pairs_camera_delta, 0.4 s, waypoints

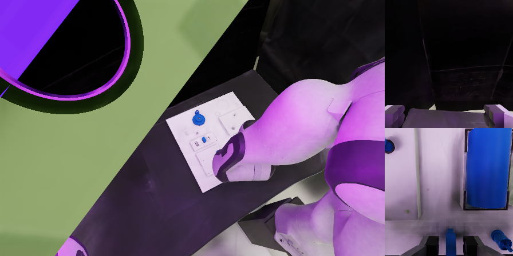R 203 154 804, 6 56 83, 90 -40 20, 24. L -303 43 337, -48 -37 79, 83 -48 28, 78. Camera 813, 0 -46 -89

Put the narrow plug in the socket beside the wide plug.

R: position x=+0 y=-4 z=-9 grip=-24 | L: position x=+0 y=+0 z=+0 rotation rx=+0.1 ry=+0.0 rz=+0.0
